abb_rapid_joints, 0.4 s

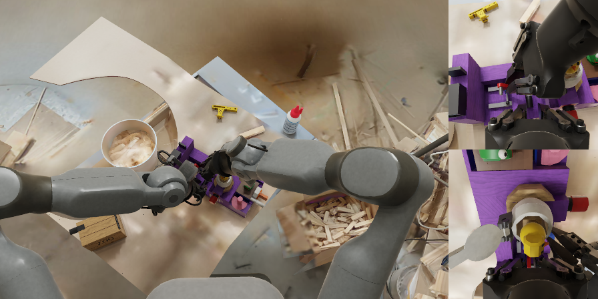R joints 63 69 -119 102 -62 13 2, 518 15 68, 30 45 -84, -84 54 -1, 14. L joints 133 60 -85 -112 -128 28 -37, 468 5 60, 39 -26 -88, -65 -75 -6, 21. Camera 70 -43 1113, 44 -2 -90, -3 -100 1
T_ROB_R: MoveAbsJ [62.8,69.1,-119.1,102.3,-61.8,13.5,1.7], vmax, fine, tool0;
T_ROB_R: g_MoveTo 13.8;
T_ROB_L: MoveAbsJ [132.5,60.3,-85.4,-111.5,-127.7,28.3,-37.4], vmax, fine, tool0;
T_ROB_L: g_MoveTo 20.7;

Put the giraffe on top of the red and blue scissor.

T_ROB_R: MoveAbsJ [67.7,65.3,-118.2,104.8,-50.9,16.8,-2.0], vmax, fine, tool0;
T_ROB_R: g_MoveTo 34.3;
T_ROB_L: MoveAbsJ [116.2,58.1,-77.2,-116.5,-83.7,35.5,5.7], vmax, fine, tool0;
T_ROB_L: g_MoveTo 19.9;
